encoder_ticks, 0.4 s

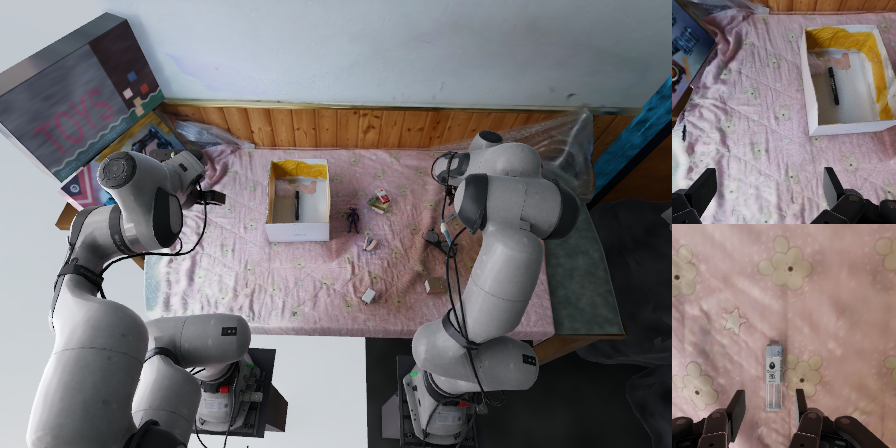R joints -8 30 -4 -111 3 140 29, 610 -435 79, 0 -1 -100, -69 -72 1, 46. L joints 7 -63 5 -162 -3 127 10, 351 356 398, 47 -3 -88, 0 -100 4, 89. Camera -194 -16 1157, 55 2 -84, 5 -100 1
1956,2392,2003,790,2081,3645,2381,46,2131,1336,2101,201,2014,3493,2164,89

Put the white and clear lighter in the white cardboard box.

1956,2418,2005,791,2087,3670,2376,46,2131,1336,2101,201,2014,3493,2164,89
